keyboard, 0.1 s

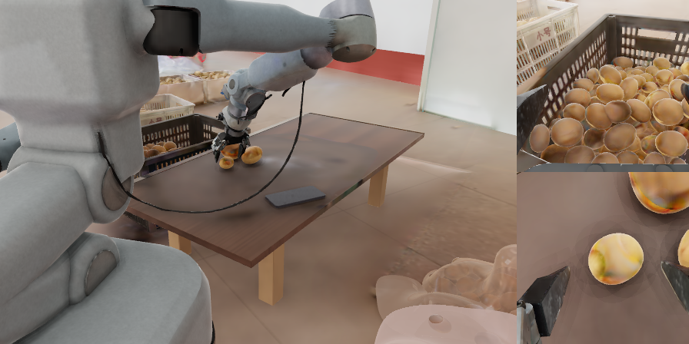R -98 478 1248, -23 87 44, 89 0 46, 76. L -451 402 1413, 34 28 90, 93 3 -36, 101. Camera 514, 0 39 92, 100 0 0

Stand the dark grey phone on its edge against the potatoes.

R> d10 r2 s9 q4 l1
